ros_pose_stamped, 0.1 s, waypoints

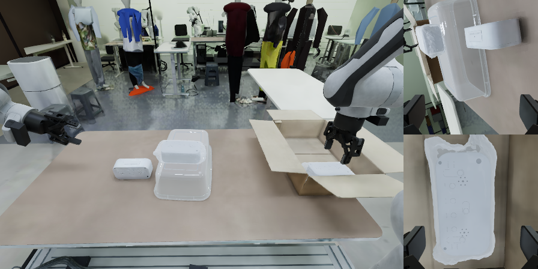R 385 -522 128, -10 0 -99, -99 3 10, 85. L 492 397 170, -2 -91 -40, 21 39 -90, 85. Camera -102 -39 556, 83 -3 -56, -4 -100 -1
right_pose: {position: {x: 0.3853, y: -0.5216, z: 0.1279}, orientation: {x: 0.696, y: -0.716, z: -0.035, w: 0.038}}
right_gripper: {position: 0.0848}
left_pose: {position: {x: 0.4919, y: 0.3970, z: 0.1703}, orientation: {x: 0.096, y: 0.833, z: -0.543, w: 0.049}}
left_gripper: {position: 0.0846}

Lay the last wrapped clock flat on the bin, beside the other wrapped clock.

right_pose: {position: {x: 0.3890, y: -0.5236, z: 0.0879}, orientation: {x: 0.705, y: -0.707, z: -0.041, w: 0.043}}
right_gripper: {position: 0.0850}
left_pose: {position: {x: 0.4920, y: 0.3968, z: 0.1702}, orientation: {x: 0.100, y: 0.833, z: -0.542, w: 0.051}}
left_gripper: {position: 0.0847}
